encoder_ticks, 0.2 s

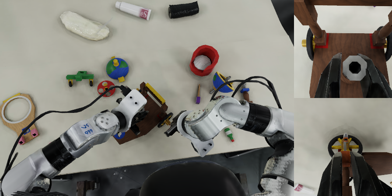R joints -78 -51 58 -20 -33 -53 73, 244 -51 92, 28 19 -94, -56 83 1, 11. L joints -66 67 -55 -21 -77 40 2, 298 32 87, 43 -63 -64, -83 -56 0, 20. Camera 94 49 686, 37 -5 -93, -13 -99 0
1163,1465,2713,1818,1676,1443,2880,11,1297,2812,1419,1814,1169,2500,2076,20

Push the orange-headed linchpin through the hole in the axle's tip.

1162,1470,2714,1828,1656,1421,2867,0,1297,2812,1419,1814,1169,2500,2076,0
